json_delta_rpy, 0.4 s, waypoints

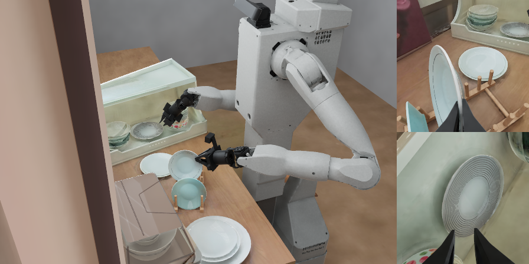R 425 -303 88, 53 -34 -78, 65 -43 63, 22. L 401 146 182, 64 -67 -37, -74 -67 -7, 4. Camera 887 1500 1299, -28 -78 -56, -94 34 0

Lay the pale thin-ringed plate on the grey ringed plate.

{"right": {"position": {"x": -11.3, "y": 41.2, "z": 49.1}, "rotation": {"roll": 0.5, "pitch": 2.1, "yaw": 15.8}, "grip": 0.25}, "left": {"position": {"x": 16.6, "y": -60.3, "z": 19.9}, "rotation": {"roll": 7.9, "pitch": -19.6, "yaw": -17.9}, "grip": 0.00}}
